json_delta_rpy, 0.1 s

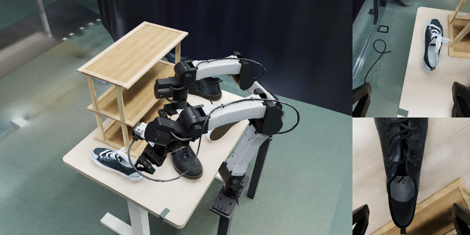R 302 138 152, 5 13 -99, 50 85 14, 98. L 258 413 253, 68 12 -72, 17 -98 1, 98. Camera -190 950 1048, 38 -63 -67, -85 -52 0

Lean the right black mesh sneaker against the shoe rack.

{"right": {"position": {"x": 0.9, "y": -0.4, "z": -12.5}, "rotation": {"roll": -0.8, "pitch": 0.6, "yaw": 0.1}}}
